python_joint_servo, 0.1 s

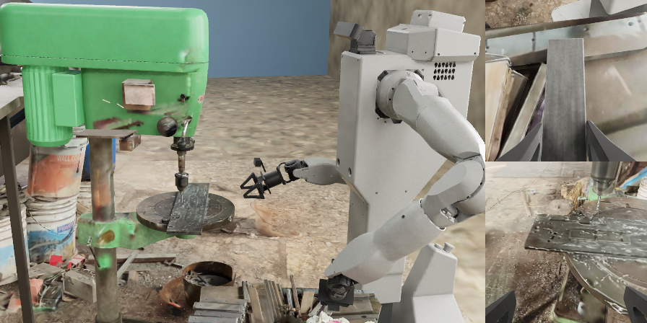R joints 31 -3 -3 126 -4 -27 -1, 441 -253 206, 93 -3 -37, -3 -100 1, 89. L joints 12 77 -65 -102 6 -20 42, 259 308 36, -18 -64 -74, -94 32 -6, 36. Camera 780 1739 926, -16 -95 -28, -99 16 0
right.servo_j([0.547, -0.048, -0.057, 2.207, -0.064, -0.463, -0.010])
right.gripper.move(0.089)
left.servo_j([0.214, 1.339, -1.141, -1.782, 0.112, -0.353, 0.734])
left.gripper.move(0.036)

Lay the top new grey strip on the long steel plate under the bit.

left.servo_j([0.214, 1.339, -1.141, -1.782, 0.113, -0.354, 0.734])
left.gripper.move(0.020)
